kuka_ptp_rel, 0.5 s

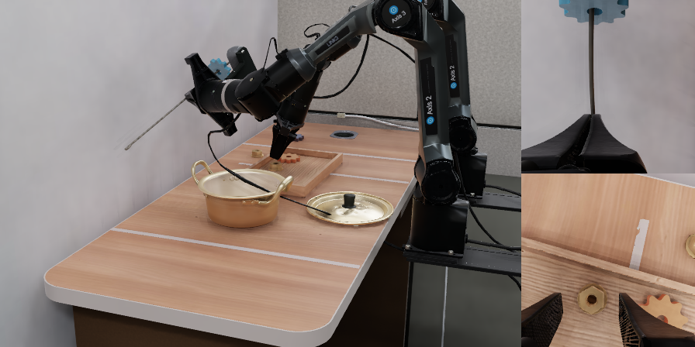R joints 1 102 -61 5 33 -12, 388 -103 55, 37 9 -93, 25 -97 1, 49. L joints 15 100 -56 69 -54 17, 466 128 216, 84 -52 -15, -34 -29 -90, 3. Camera -157 1268 484, 37 -87 -31, -92 -39 0

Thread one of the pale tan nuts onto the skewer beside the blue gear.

R: PTP_REL {A1 0.27, A2 1.67, A3 1.44, A4 -0.23, A5 -3.08, A6 0.94}
R: GRIP(48.8)
L: GRIP(0.0)
